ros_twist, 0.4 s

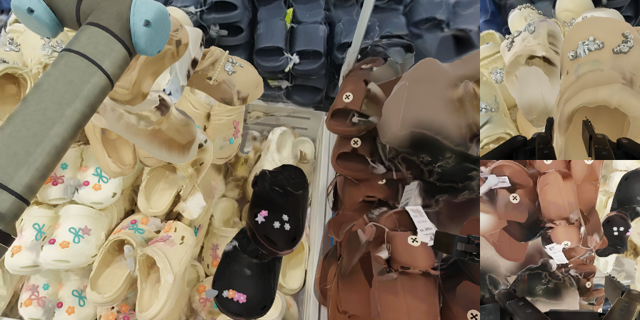R 373 -366 1354, 46 2 -89, 2 100 3, 88. L 715 319 1312, 23 15 -96, -7 -98 -17, 35. Camera 94 -72 1952, 51 10 -85, 20 -98 0

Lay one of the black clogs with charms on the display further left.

right_twist: {linear: {x: 0.000, y: 0.000, z: 0.000}, angular: {x: 0.00, y: 0.00, z: 0.00}}
right_gripper: {position: 0.088}
left_twist: {linear: {x: -0.016, y: -0.003, z: 0.051}, angular: {x: 0.00, y: 0.01, z: 0.00}}
left_gripper: {position: 0.054}
